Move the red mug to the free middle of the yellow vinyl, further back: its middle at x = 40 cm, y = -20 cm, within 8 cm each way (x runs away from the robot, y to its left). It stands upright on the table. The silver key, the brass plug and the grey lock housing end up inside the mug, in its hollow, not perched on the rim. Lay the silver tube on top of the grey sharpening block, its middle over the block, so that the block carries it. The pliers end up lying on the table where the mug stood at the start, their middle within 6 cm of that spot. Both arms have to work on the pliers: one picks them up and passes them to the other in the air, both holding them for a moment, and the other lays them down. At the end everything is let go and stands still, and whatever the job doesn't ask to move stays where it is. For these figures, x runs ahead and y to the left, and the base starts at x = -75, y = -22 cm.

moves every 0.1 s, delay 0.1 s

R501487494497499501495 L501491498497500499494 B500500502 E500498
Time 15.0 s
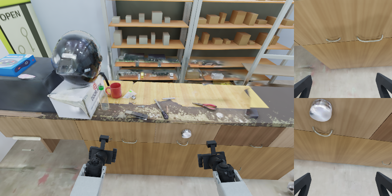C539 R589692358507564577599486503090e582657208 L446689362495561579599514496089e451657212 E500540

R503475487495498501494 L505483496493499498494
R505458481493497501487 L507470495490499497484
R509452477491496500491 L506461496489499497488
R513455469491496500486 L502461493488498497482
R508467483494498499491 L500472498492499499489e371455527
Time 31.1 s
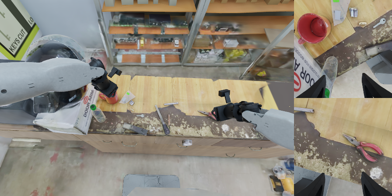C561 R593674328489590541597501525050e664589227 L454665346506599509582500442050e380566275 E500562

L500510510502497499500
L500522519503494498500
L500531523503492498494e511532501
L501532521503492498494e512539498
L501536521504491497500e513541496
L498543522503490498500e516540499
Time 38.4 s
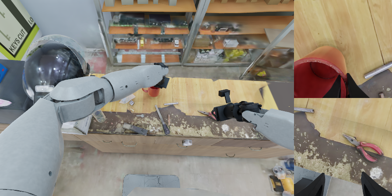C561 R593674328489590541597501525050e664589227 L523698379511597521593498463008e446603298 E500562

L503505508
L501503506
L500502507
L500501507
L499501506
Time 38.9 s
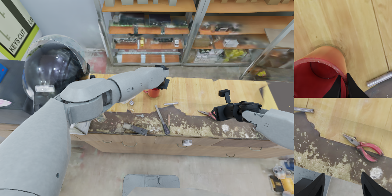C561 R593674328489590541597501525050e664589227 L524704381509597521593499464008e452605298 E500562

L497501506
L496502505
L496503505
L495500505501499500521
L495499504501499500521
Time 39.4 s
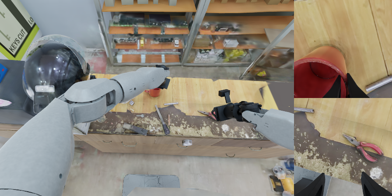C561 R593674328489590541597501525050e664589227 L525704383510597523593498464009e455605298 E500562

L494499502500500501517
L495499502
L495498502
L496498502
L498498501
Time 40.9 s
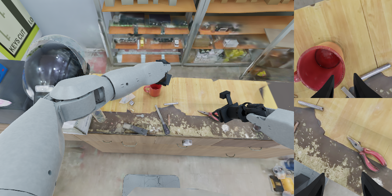C561 R598678329476588541590504544050e666585226 L524690382512596524594496467027e443602298 E500562

R515505507504486504500 L477481489504487493510
R522510507504484503500 L478481477503486490513e447498483
R526510509505485502500 L466482481503485492509e447496482
R522507510506485503500 L464478485504484492512
R520508509505485504500 L467475486504484492508
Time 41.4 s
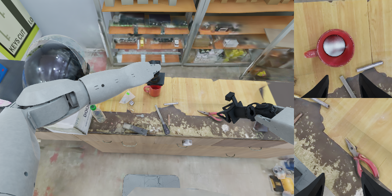C561 R603682331459583539576506565050e667583226 L515681376517593533598486487043e425602292 E500562

R518510508505484504500 L472477482503485491505
R518510508505484504500 L473480481503486492500
R514511508505484504500 L476484482503488493500
R512512508505484504500 L478487485502489494500
R516520509504487503528 L486493491501493497500
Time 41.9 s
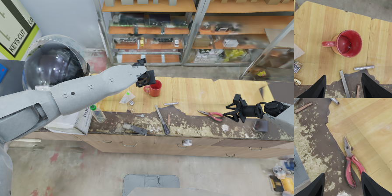C561 R612687334443576531553505585050e665586229 L503670369521587544596472509049e408601283 E500562

R518527510503491503528 L494497496
R518530509503492502517 L498500498
R512532506503492502511
R508529506502492502509
R506525505502494502505 Le499495503
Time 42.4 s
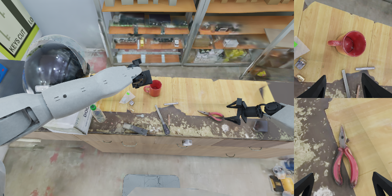C561 R621701337435572523536502593085e658596236 L500669368520587545595471513049e404601280 E500562

R504519505502495502500e482521511 Le499494504
R502510503501497501500e488513505 L500498501
R501509503 L500497502
R498512498
R502512499
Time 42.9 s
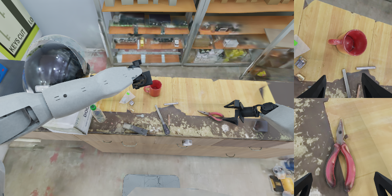C561 R622708339433571522532500595086e652603241 L500669368520587545595471514049e403600280 E500562

R501510498
R499508499
R499508499
R501508499
R500507499
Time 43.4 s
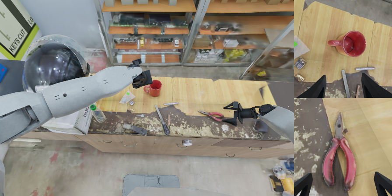C561 R623712339433571522532501595086e650606242 L500669368520587545595471514049e403600280 E500562

R500503499
hold
hold
hold
R495504499501498500500
R488508498
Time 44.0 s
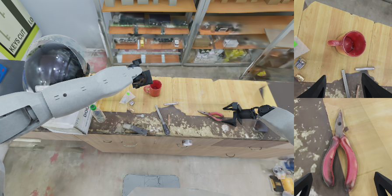C561 R622713339433571522531500595086e648608243 L500669368520587545595471514049e403600280 E500562

R487512499
R488511501
R491511502
R494511502
R497509502
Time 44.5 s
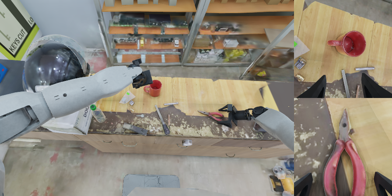C561 R618718338432571521530501596086e645610244 L500669368520587545595471514049e403600280 E500562

R497506501
R499501502500500500460
R500499502500500500460
R501499502501500500460
R500499501501500500460
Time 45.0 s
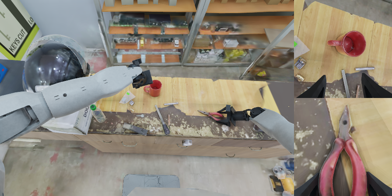C561 R617721338432571521530501595063e643612245 L500669368520587545595471514049e403600280 E500562

R500499501500500500460
R500499500500500500460
R499485501
R498471500
R488462502502503501490
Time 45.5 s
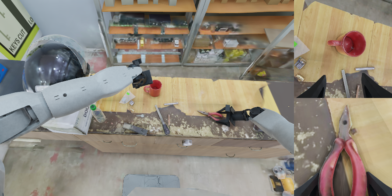C561 R614718337432571518528502596063e645610244 L500669368520587545595471514049e403600280 E500562

R488462506504507500490
R487470503503506500490
R476480500503507501490
R469487501504510501490
R462488500505510502490 Le499494503
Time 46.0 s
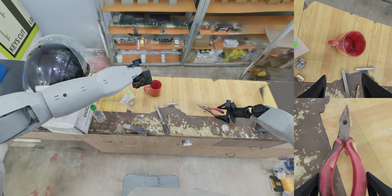C561 R609706341437570532540495591063e653603237 L500669368520587545595471514049e403600281 E500562

R460488500505509502490e500505485 Le499494503
R463488502505510501490e498508486 L500497501
R462490502505510501490
R460492499504510502490
R458489502505510502490
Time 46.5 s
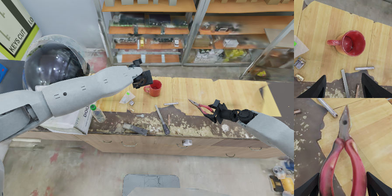C561 R592703341444567549556488582063e653606231 L500669368520587545595471514049e403599281 E500562

R458488503505510502490
R459487504505510502490
R460488504505510502490
R459488503505510502490
R458488503505510502490
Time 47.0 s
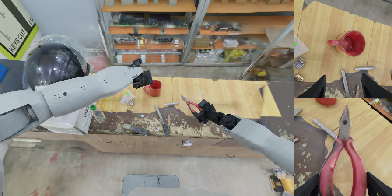C561 R574699343454562564570481569063e648613229 L500669368520587545595471514049e403599281 E500562

R457488503505510502490e476526493
R458488504506510502490e473527492
R458488503506511502490
R456491499504510502490
R456489501505509502490
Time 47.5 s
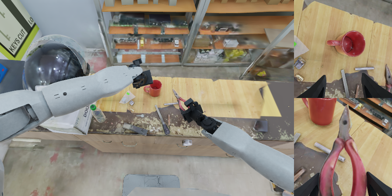C561 R555696345469555578583476550063e635625227 L500669368520587545595471514049e404599281 E500562

R457487504506510502490 L505501499
R459486505506510502490 L509501498
R458487503505510502490 L512502498
R459487504505510501490e456524495 L515504497499501500500
R463489504505509501490e456522495 L515504496
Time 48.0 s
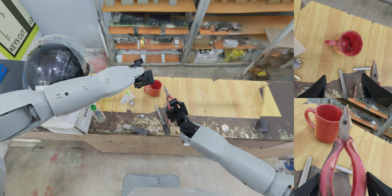C561 R536691347483547587590472533063e619636226 L504668368521587545594470513049e405599282 E500562

R468490504505508502490 L511504497
R475493501503507501490 L508503498
R486494502502504501490 L504503499
R490494503502503500490 L504504498
R492494503503504500490 L504504498
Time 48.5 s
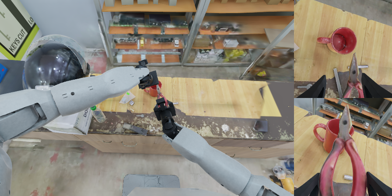C561 R525689347490543590593473523063e605643225 L508669367522587545594470513049e408600284 E500562

R491494504503504500490e480507494 L504504498
R487493502502502501490e479507492 L505504498
R489493502502503501490 L504504498
R491497499 L504503498
R494496502502503500490 L503503498499501501500
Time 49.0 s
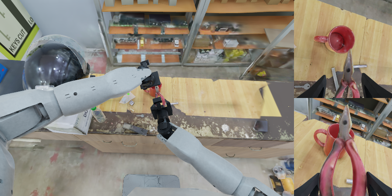C561 R521688348495541591594472518063e598645223 L510669367522587545594470513049e409601284 E500562

R494495503502503500490e483504493 L503503498
R495494502e486503493 L501502499
R496495500 L501502499
R498498498
R501497501
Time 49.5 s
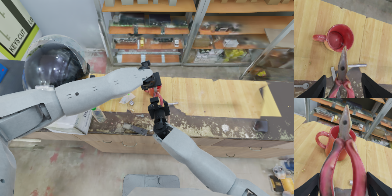C561 R518688348497540592595472515063e593647222 L511670366522587544594470513049e410601284 E500562

R502496502
R502496502
R501496502
R500497501
R500498501
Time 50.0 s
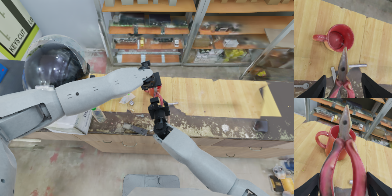C561 R518688348497540592595472515063e593647221 L511670366521587544595470513049e410602284 E500562

R500498501
R500498500
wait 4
L503509499501499500500
L506517498
L507520496
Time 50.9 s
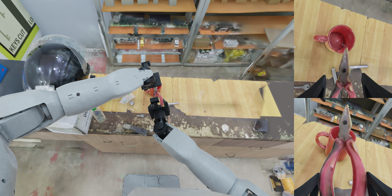C561 R518687348497539592595472515063e593647221 L511672367520587545595471513049e411602284 E500562

L508516497
L506510502
L504507504
L503504504501499500500
L503503504
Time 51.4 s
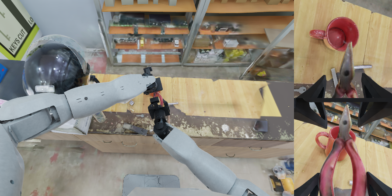C561 R518687348497539592595472515063e593647221 L513680366520587544595472513049e415605284 E500562

L503504504
L502506503
L502506503
L502504502
L502501501500500499460
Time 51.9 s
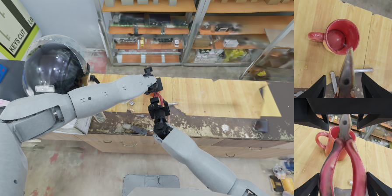C561 R518687348497540592595472515063e593647221 L514683367519587545595472514049e417606284 E500562

L502498501500500499460
L500498501500500500464
L499498501501500500478
L500498501501500500478
L500498500500500500478
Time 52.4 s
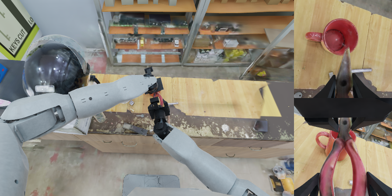C561 R518687348497540592595472515063e593647221 L515683367520587545595471514023e417607285 E500562

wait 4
R500499501500500500527
R500499501500500500527
R500499500500500500524
R498501499499499500506
R498501499
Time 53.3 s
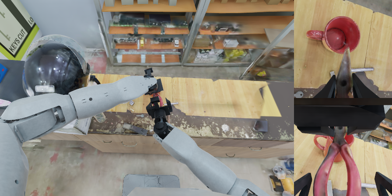C561 R519686348498539592595472514088e593647221 L515685366519588544595472513023e417607284 E500562

R498501499 L500498502
R499501499 L500497502
R500494486 L500497502
R500487472 L500497502
R500489475 L500498501
R514498481493498501500e509498475 L494497509
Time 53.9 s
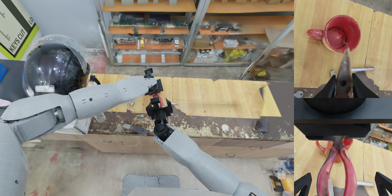C561 R518682344497538592595473514088e595647219 L515684366519588544595472514023e417607284 E500562

R529499487488498502500e516496476 L488495517499501501490
R530492493492500502500 L490495516
R528500495490498501500 L482499513499504502490
R530504498486497502500 L474508507497507502490
R533497503488498503500 L470513504497507503490
